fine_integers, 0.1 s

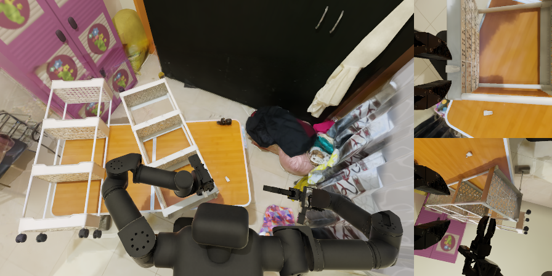R 270 -255 291, 23 94 -26, -16 30 94, 46. L 255 47 248, -9 -5 -100, 45 -89 0, 38. Camera 46 45 1427, 39 0 -92, 3 -100 1
27021,-25486,29103,223,22938,17022,4615,25479,4683,24820,30277,7169,-1501,3786

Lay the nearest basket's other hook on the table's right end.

27016,-25484,29105,243,22937,17015,4646,25531,4717,23873,30273,7183,-1486,3230
